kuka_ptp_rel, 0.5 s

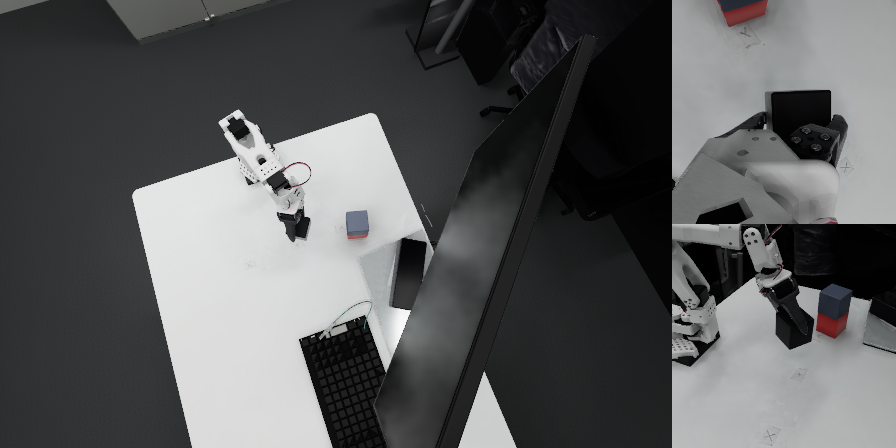R joints -15 -25 30 67 -48, 189 45 93, 30 8 -95, 78 -59 19, 57. Camera 383 61 871, -20 8 -98, 37 93 0

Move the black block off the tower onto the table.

PTP_REL {A1 5.76, A2 -3.12, A3 15.51, A4 -12.46, A5 0.08}
GRIP(16.6)
